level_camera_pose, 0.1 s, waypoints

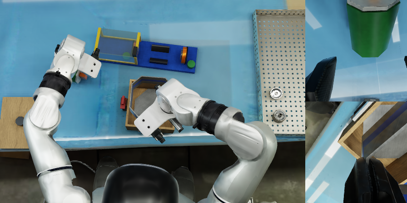R 36 815 161, -3 100 -5, -65 2 76, 3. L -253 870 321, -37 92 12, -33 0 -95, 67. Camera 955, 0 97 24, 100 0 0
R509704290497600495435502576003 L437718330463592512467500405067

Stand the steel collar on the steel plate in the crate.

R510706291497600496435502576000 L437718330463592513468500405067
